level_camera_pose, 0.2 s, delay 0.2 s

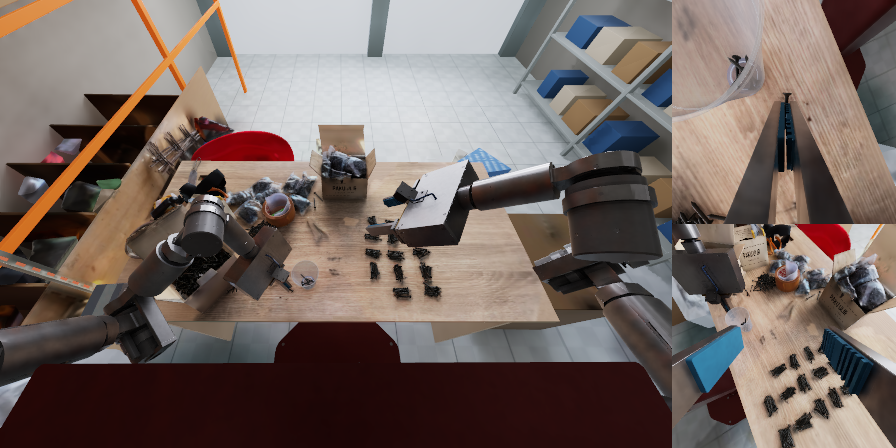R 95 390 270, -58 74 33, 50 0 87, 73. L -138 602 190, 29 95 -15, -44 -1 -90, 1. Base. Head 0 57. Camera 634, 0 84 54, 100 0 0
R524597318442574533550500587073 L466650298529595485456499410001 B500500500 E500500

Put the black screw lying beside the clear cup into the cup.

R524598318442574533550500587074 L465649298529595485456499410000
